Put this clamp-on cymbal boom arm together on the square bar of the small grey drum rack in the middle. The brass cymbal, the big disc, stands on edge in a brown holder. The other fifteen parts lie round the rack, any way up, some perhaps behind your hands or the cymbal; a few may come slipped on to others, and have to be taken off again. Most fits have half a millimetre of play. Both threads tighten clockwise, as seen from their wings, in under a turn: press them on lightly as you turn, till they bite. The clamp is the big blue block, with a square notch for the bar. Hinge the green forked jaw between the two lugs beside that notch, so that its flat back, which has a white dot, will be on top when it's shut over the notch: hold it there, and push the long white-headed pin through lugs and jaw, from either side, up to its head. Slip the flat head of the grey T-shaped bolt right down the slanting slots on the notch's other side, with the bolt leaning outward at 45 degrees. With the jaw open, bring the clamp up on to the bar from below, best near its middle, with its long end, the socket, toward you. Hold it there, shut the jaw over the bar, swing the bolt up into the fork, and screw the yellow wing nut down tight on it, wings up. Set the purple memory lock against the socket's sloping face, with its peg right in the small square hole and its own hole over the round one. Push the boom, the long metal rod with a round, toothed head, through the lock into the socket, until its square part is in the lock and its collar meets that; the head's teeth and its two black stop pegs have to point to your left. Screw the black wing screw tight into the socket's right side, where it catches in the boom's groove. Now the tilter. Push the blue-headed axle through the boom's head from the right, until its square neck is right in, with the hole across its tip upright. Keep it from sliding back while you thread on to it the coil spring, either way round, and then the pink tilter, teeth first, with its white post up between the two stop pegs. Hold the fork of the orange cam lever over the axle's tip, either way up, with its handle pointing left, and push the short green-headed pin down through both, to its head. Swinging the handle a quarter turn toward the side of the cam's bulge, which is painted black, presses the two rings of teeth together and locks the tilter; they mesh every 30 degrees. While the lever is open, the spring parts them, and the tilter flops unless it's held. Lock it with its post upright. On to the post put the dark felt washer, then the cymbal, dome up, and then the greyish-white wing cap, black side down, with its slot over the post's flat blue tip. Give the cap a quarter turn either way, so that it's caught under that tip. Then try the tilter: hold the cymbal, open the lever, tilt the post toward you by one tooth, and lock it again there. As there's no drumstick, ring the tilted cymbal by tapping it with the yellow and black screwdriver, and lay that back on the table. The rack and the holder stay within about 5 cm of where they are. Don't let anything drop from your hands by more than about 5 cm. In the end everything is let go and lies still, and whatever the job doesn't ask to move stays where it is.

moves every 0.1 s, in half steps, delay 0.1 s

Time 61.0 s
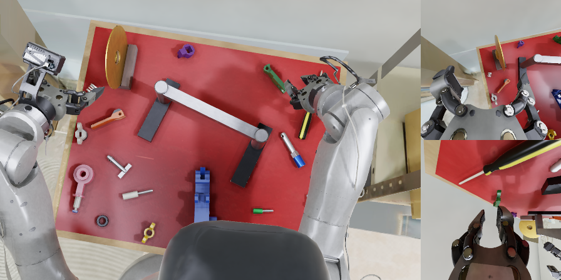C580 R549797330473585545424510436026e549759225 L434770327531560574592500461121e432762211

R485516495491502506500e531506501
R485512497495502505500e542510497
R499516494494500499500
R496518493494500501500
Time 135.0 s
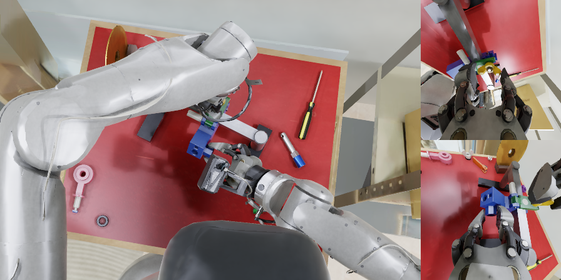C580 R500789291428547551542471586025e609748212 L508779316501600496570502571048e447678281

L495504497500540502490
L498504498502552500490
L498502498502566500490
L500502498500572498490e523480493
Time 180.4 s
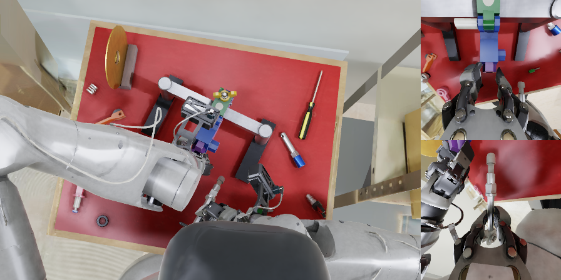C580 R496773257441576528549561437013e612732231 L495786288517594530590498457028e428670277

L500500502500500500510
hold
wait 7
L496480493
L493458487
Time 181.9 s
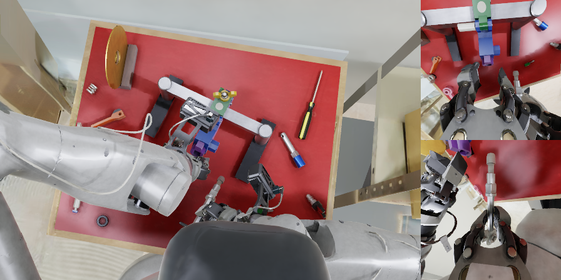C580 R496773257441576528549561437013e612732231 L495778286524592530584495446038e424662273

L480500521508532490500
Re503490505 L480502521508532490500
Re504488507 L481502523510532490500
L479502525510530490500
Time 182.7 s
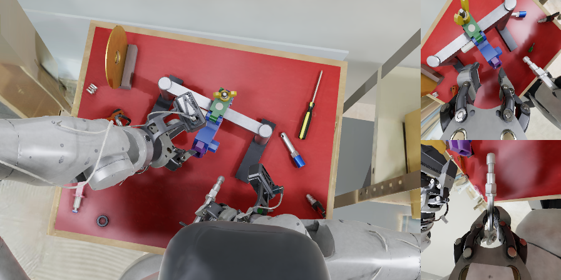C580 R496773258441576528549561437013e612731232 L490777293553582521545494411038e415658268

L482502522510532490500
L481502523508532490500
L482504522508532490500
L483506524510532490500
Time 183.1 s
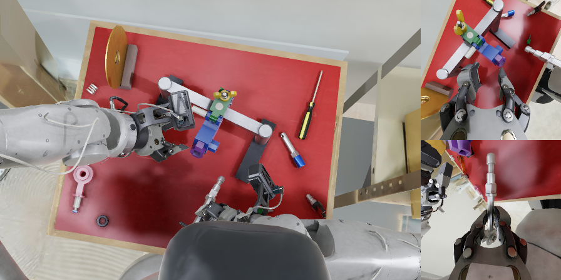C580 R496773257441576528549561437013e612731232 L487777296564576511521497402038e412661268

L486528520508530488500e489548517
L487550517508530488500e495568524
R480500519500498500490 L494538508505516493500
R462500533502496500490 L497516503
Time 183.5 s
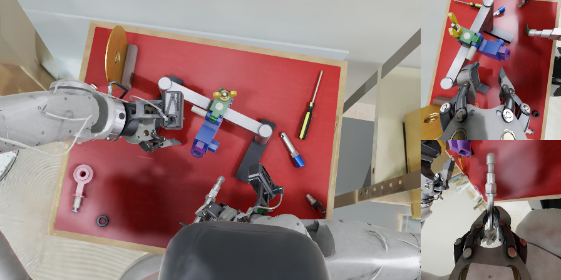C580 R495773258441576527549560437013e612731233 L485783299571571500499502400038e411669271

R457496538
R463496529502496502490
R478496519
R481496517
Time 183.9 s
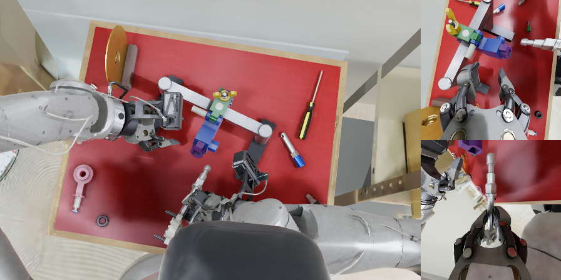C580 R489773263441576527550561439013e606732239 L485784300571570500498502400038e411671272

R481496515e481492523
R480498513e481490523
R484500512
R484500510
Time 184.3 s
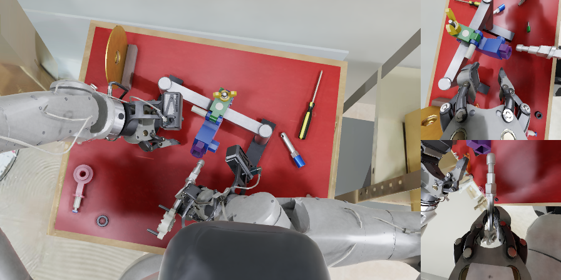C580 R486773266440576527550561439013e603731242 L485784299571570500498502400038e411671272

R485498507
R485498507
R486498509500498500490
R492498508
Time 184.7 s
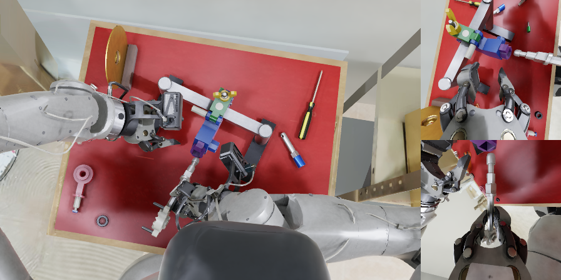C580 R483773267440576526551561439013e600731244 L485784299571570500498502400038e411671272

R495496505
R498498502
hold
R498498502
R498498502
R498498502
R498498502
R499498504
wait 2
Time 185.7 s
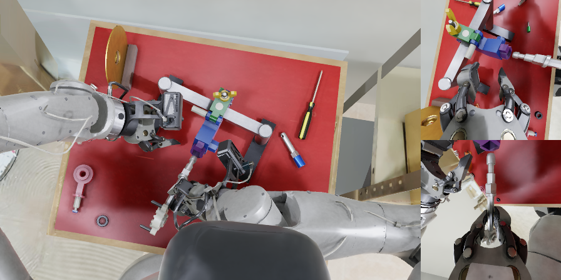C580 R482773268440576526551561439013e600731244 L485784300571570500498502400038e411671272

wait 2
R500500502
R503500503
R506504509
R509506514
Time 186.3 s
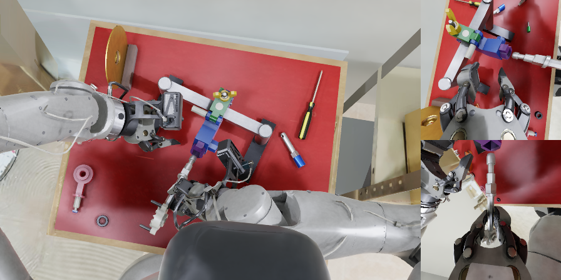C580 R482773268440576526551561439013e600731244 L485784300571570500498502400038e411671272

R510510516
R510510516
R509510514
R509510514
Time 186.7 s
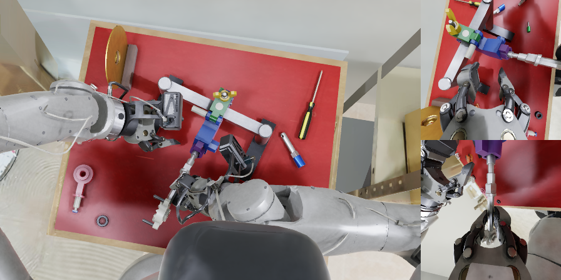C580 R483774271440575526551561440013e601731244 L485784300571570500498502400038e411671272

R509510514
R509510514e509486502
R508506510e509486504
R508506510
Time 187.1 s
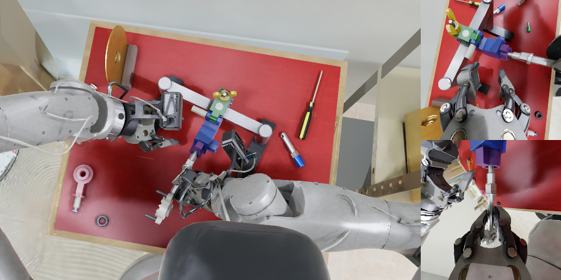C580 R484775273440575526551561440013e601730244 L485784300571570500498502400038e411671272

R508508510
R508510510
R506506509
R506506507
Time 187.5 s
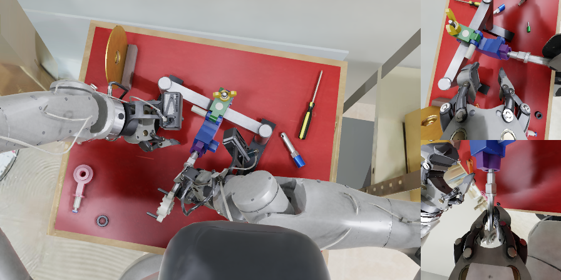C580 R485776274439575525551561440013e602729244 L485784300571570500498502400038e411671272

R505504503
R502502502
R502502502
R502502502
R502502502
R502502502
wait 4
R504506507
R507508515500500502490
R508510517
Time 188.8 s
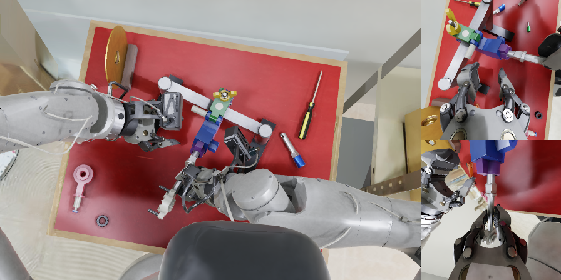C580 R486777275440575526551561439013e602729244 L485784300571570500498502400038e411671272

R507510515
R507508513
R507508511
R504506509
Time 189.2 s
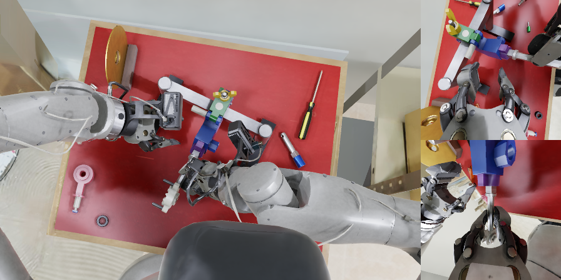C580 R487779279439575526550562439013e603728244 L485784300571570500498502400038e411671272

R504506509
R504506509e501488506
R504506507e503488505
R503502503
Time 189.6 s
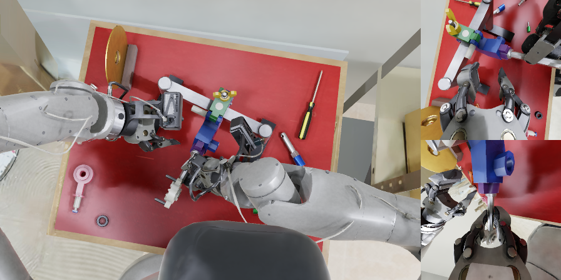C580 R488780281439575526550562440013e604727244 L485784300571570500498502400038e411671272

hold
hold
hold
R500502502500500500514
R500502502500500500512
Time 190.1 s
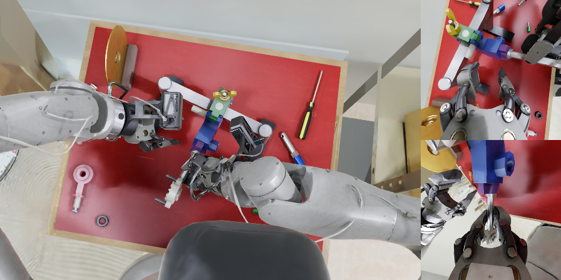C580 R488780281439575526550562440014e604727244 L485784300571570500498502400038e411671272

R500502502500500500510
R497500497
R497500495
R497498495
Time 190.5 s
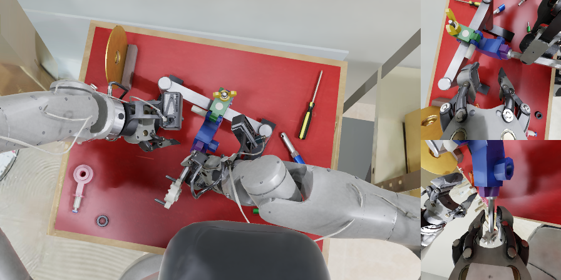C580 R489781282439575526550562440024e604726244 L485784300571570500498502400038e412671272

R497498495
R497500495
R497500495
R497500495
R497500495
R496500493
R497500495
R497500495
R497500497
R497498497
R497498495
R497500497
R497500497
R497500497
R497500497
R497500497
R514482491 L520514506498500500486
R529464485 L537530510498500500486
R554470504512502489500 L533524503500500500491
R570486521522502479500 L519510494
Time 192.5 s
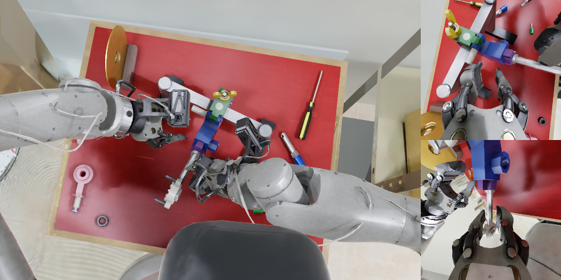C580 R492777280440576526551562440024e607725243 L489787301571570501499502400025e414673274

R551494515515500482500 L511502493
R549500518515500482500 L506500492
R561506525521502477500 L503500495
R549506520516502482500e514470499
